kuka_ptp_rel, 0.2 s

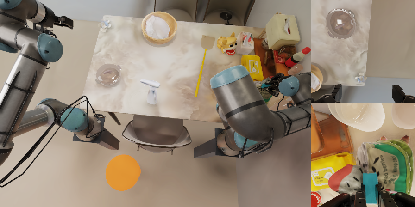R joints 22 -113 137 -111 -69 -146, 320 -594 158, 32 18 -93, -93 23 -27, 20. L joints 73 -126 111 -103 -81 -17, 377 488 434, 48 1 -88, -3 100 0, 88. Camera -194 12 1069, 35 2 -94, 10 -100 1

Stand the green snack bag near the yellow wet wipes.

R: PTP_REL {A1 -0.05, A2 -0.37, A3 0.22, A4 -0.18, A5 0.09, A6 -0.06}
R: GRIP(47.7)
